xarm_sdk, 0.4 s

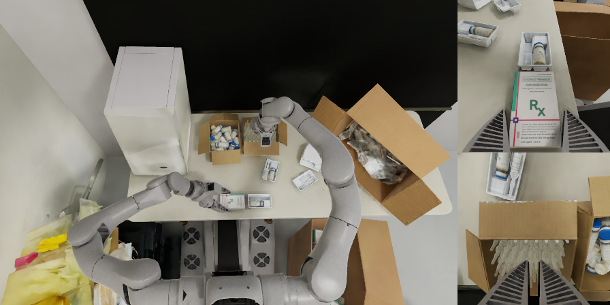R 673 -153 157, 31 -2 -95, 2 100 -1, 13. L 391 0 24, 0 -64 -77, -100 0 0, 81. Camera -6 22 1335, 44 -2 -90, -2 -100 1
right.set_servo_cartesian([672.5, -153.3, 156.7, -179.3, 18.2, 179.1])
right.set_gripper_position(94)
left.set_servo_cartesian([390.8, 0.1, 24.3, -179.7, -39.8, -90.2])
left.set_gripper_position(576)

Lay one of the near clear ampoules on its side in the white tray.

right.set_servo_cartesian([671.1, -148.1, 157.8, -179.8, 18.0, 179.1])
left.set_servo_cartesian([390.9, 0.1, 24.4, -179.7, -39.8, -90.3])
left.set_gripper_position(548)
